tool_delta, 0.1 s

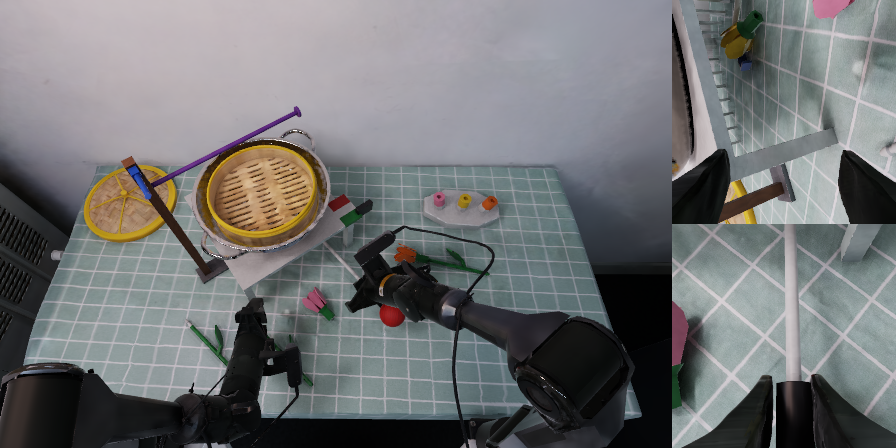R 54 793 311, -33 85 41, 79 1 61, 18. L -150 754 226, -1 56 83, 2 83 -56, 59. Camera 849, 0 87 50, 100 0 0

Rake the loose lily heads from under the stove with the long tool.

R471504482499499501482 L500500500500500500501
